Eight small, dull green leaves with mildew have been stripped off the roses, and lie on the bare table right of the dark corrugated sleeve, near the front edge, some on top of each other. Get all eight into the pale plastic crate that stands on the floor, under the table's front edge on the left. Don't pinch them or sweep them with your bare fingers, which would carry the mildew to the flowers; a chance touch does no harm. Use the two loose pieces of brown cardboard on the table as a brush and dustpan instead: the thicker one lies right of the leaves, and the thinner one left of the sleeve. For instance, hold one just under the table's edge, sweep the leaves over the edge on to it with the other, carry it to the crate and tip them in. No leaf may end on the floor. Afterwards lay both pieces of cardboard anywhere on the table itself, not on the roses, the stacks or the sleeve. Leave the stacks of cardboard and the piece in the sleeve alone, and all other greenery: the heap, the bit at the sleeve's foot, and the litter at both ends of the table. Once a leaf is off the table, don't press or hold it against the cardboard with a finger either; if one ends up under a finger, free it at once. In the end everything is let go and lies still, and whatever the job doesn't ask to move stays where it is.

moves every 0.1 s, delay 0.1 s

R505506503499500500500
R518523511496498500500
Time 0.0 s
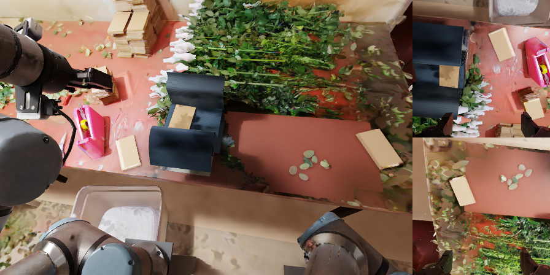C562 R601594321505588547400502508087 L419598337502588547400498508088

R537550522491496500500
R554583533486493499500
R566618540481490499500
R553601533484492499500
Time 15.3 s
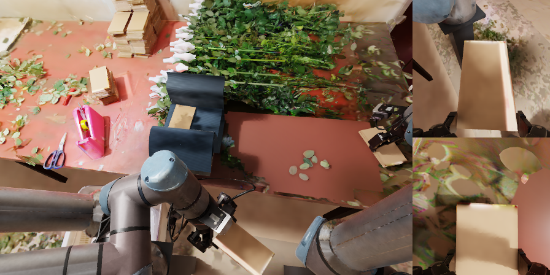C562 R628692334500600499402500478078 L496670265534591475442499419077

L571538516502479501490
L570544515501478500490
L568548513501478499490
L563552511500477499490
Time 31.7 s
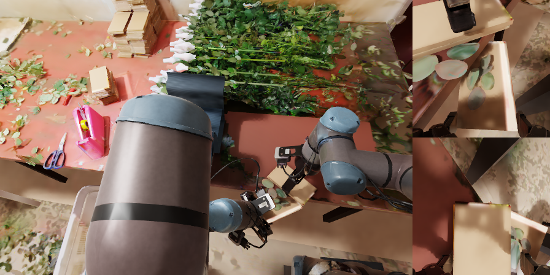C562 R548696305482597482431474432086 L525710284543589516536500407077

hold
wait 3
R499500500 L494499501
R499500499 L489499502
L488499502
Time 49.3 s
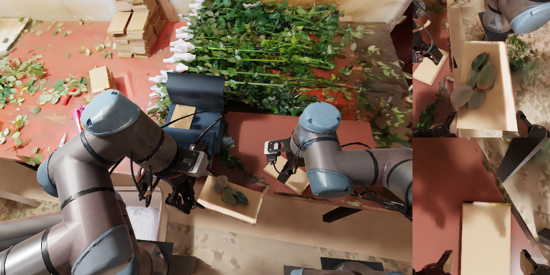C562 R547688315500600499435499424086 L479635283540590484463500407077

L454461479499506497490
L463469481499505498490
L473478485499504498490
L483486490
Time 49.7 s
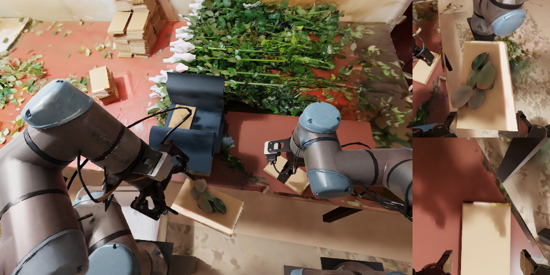C562 R547688315500600499435499424086 L470627279541589481459500409077

L490492494
L495496497
L498498499
hold
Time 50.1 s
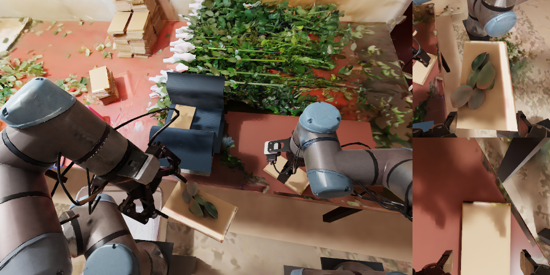C562 R547688315500600499435499424086 L467624277541589480457500410077

hold
L500500501
L499501506500497500490
L497502512500493500490
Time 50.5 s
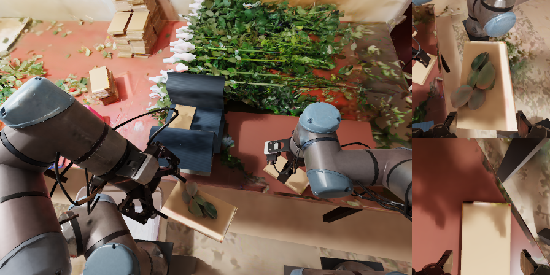C562 R547688315500600499435499424086 L466624277541589480457500410077

L495504521500489500490
L492506530500484500490
L487509539500480501490
L481512548500476501490
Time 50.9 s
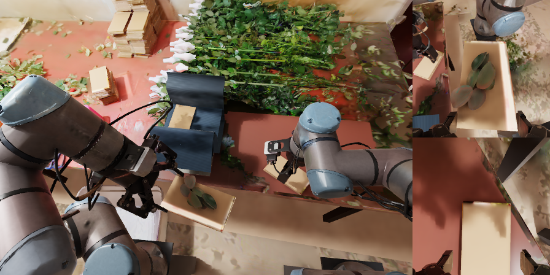C562 R547688315500600499435499424086 L465624282543589485466500406077

L473514555500472501490
L464516561500468501490
L453518565500464500490
L441521567500461500490
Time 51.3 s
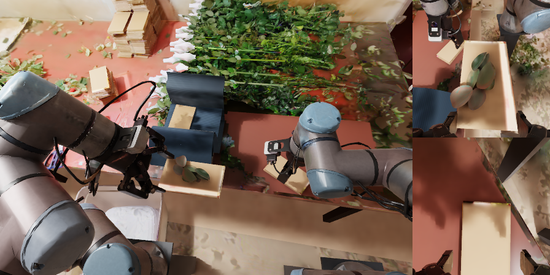C562 R547688315500600499435499424086 L458627296545589495490500401077

L429523566499459500490
L416525563499457500490
L404527558499455500490
L393528549499454500490
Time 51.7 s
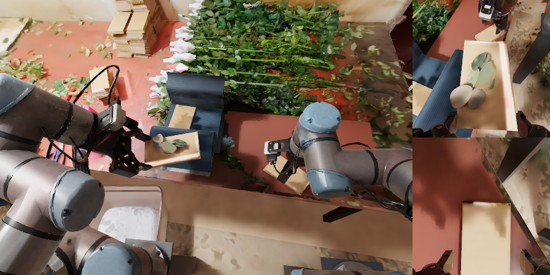C562 R547688315500600499435499424086 L444632310545589509520500402077

L383530539500453500490
L374531526500453500490
L402525515500464500490
L398525504500464500490
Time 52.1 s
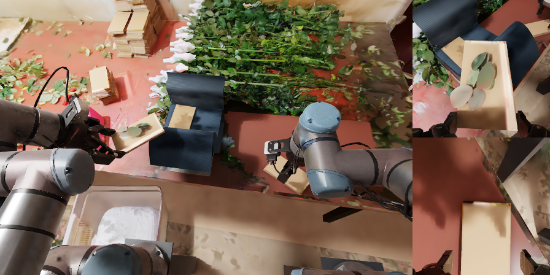C562 R547688315500600499435499424086 L417638320538589525555500417077

L395526492499463500490
L386529481499460500490
L380531469499458500490
L380532457499457500490
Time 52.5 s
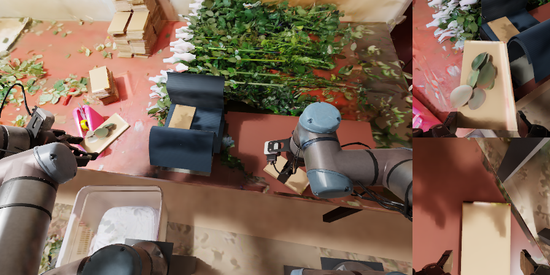C562 R547688315500600499435499424086 L391644320529589536578500437077

L409525462500468500490
L415525455500469500490
L421525449500470500490
L422525441500469500490
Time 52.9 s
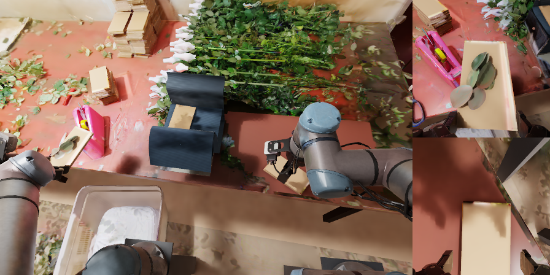C562 R547688315500600499435499424086 L364651309515589543594500467077

L426525436500469500490
L433524434499470500490
L443522437499474500490
L454519443499477500490
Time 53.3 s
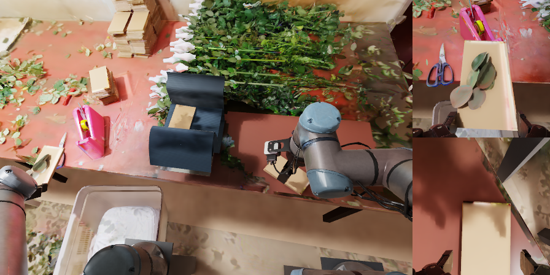C562 R547688315500600499435499424086 L348656296505589546599500489077

L465516453500482500490
L476512465500487500490
L485508478500492500490
L492505487500495499490
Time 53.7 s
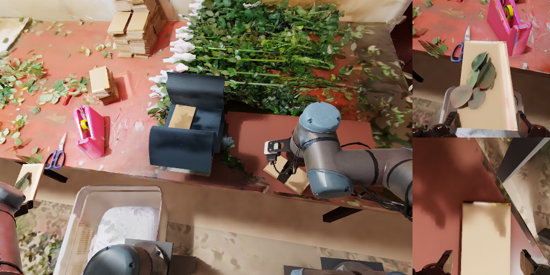C562 R547688315500600499435499424086 L338660283497589546600500506077

L497504494
L499503497
L500502499
hold
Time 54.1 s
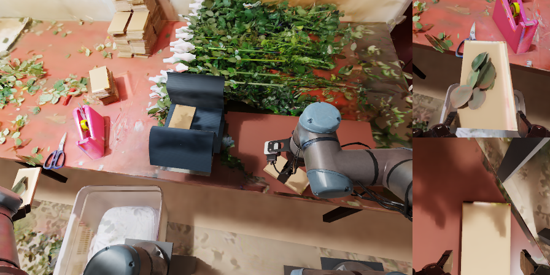C562 R547688315500600499435499424086 L338660281497589546600500508077

hold
L499502500
L494507501
L487514502499499500490
L478523502499497500490
L468533503498496500490
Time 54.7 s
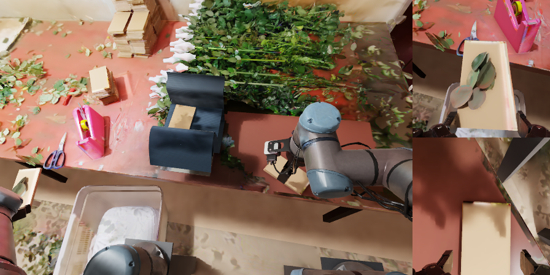C562 R547688315500600499435499424086 L336663281497589545600499509077

L459544502498494500490
L453556501497493500490
L449569499497492500490
L447582496496492500490
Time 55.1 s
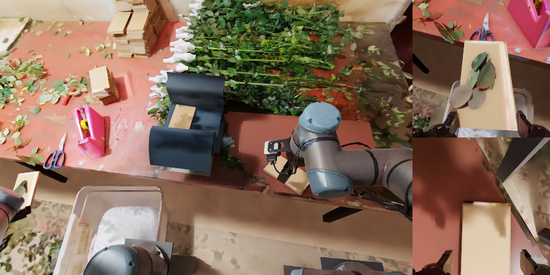C562 R547688315500600499435499424086 L326674282495590543599499514077

L448594491496491500490
L451605486496490499490
L456615481496489499490
L464624475496489499490
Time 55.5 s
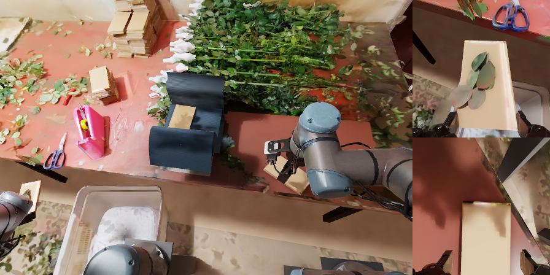C562 R547688315500600499435499424086 L313697279492591540598499522077

L476597479497492499490
L484601475497492499490
L493606470496491499490
L501617464496490499490
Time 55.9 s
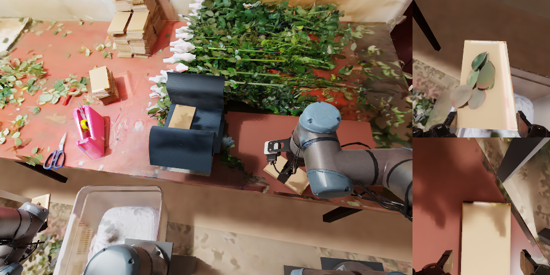C562 R547688315500600499435499424086 L308720274491592537596498528077

L511625458496489499490
L513597466497492500490
L521596464497492500490
L530594462497492499490
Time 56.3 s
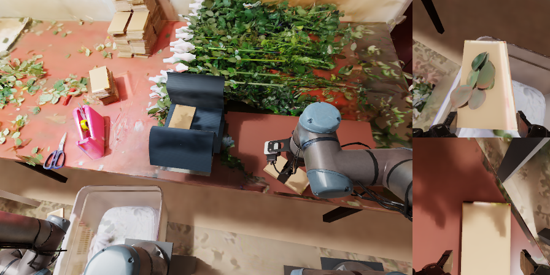C562 R547688315500600499435499424086 L309747266488594533593499536077

L539597458496491499490
L547597456496491499490
L552591457496491499490
L554581459497492499490
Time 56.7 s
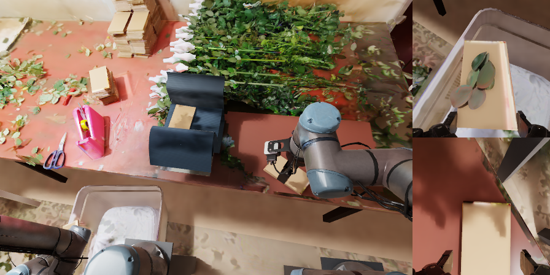C562 R547688315500600499435499424086 L319773255487595529590499544077

L553570463497493499490
L548557468498494500490
L540544475498495500490
L530531482499497500490
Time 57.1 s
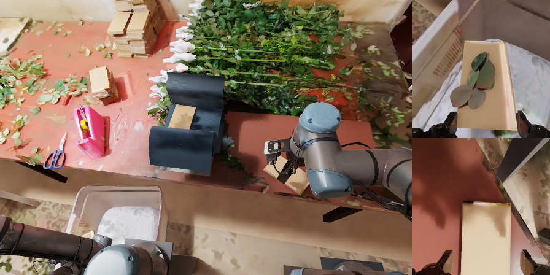C562 R547688315500600499435499424086 L332790247486595526587499549077

L519519489
L511511494
L505506497
L502503498
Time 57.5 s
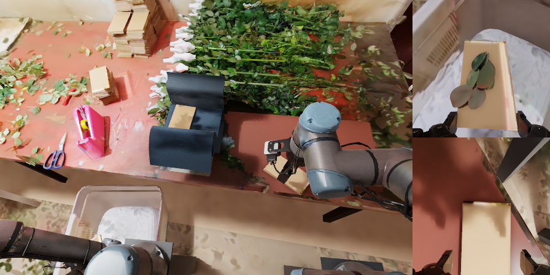C562 R547688315500600499435499424086 L336794244486596526586499550077

hold
hold
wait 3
L499501501493500497490
L499503501487500493490
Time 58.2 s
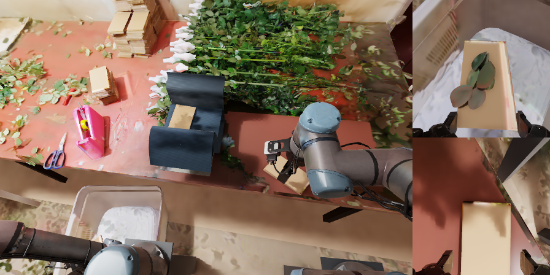C562 R547688315500600499435499424086 L337795244486596526586500550077

L499504502480499489490
L498504502476500486490
L499504502473500485490
L499504502472500484490
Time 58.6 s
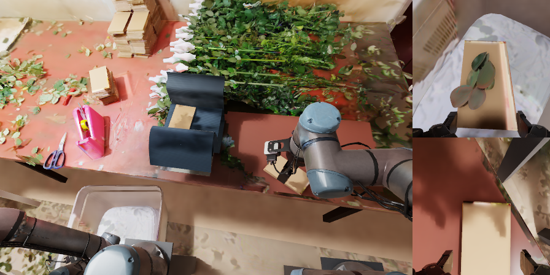C562 R547688315500600499435499424086 L337796244496599509586499551077

L498504503472500485490
L498504503473500485490
L498502503478500488490
L498501503480500489490
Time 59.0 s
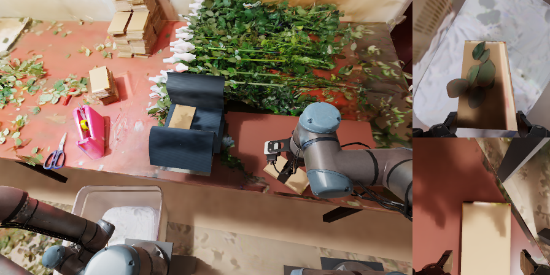C562 R547688315500600499435499424086 L337798244509599486586499551077

L498501502481500490490
L498501502482500490490
L498501502482500491490
L498501503483500491490
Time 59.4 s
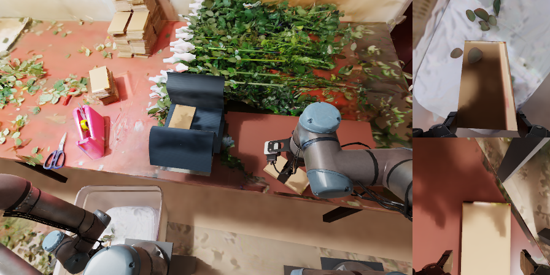C562 R547688315500600499435499424086 L336799244518594471586499551077

L498501503484500491490
L498501503485500492490
L498501503486500492490
L498501503486500493490
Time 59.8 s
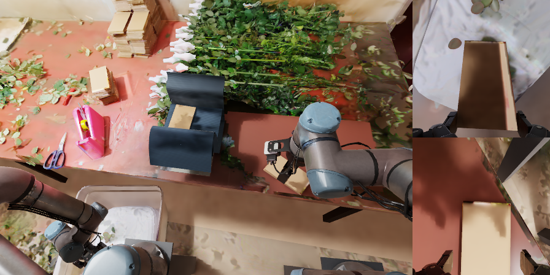C562 R547688315500600499435499424086 L336799244525588459586499551077

L498501502486500492490
L499501502486500492490
L500501501489500494490
L500501501489500494490
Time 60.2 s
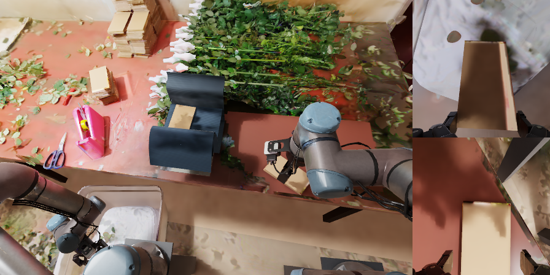C562 R547688315500600499435499424086 L336800245530581450586499551077

L500501501488500494490
L500501501487500493490
L500501501489500494490
L500501501492500495490
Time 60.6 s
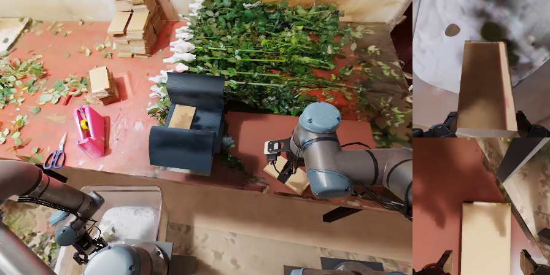C562 R547688315500600499435499424086 L335800245534574442586500551077

L500500501495500497490
L501500501497500498490
hold
hold
